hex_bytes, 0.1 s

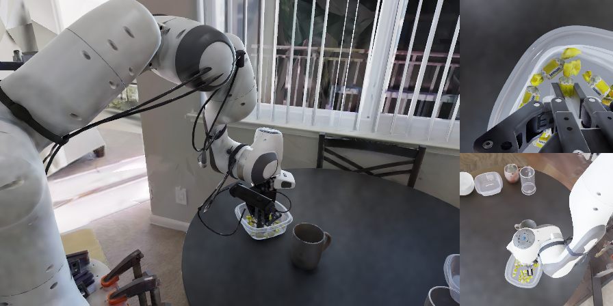R 116 643 817, 0 100 0, -71 0 70, 15. Camera 660, 1 42 91, 100 -2 0

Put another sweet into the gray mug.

807800745800800800FF9
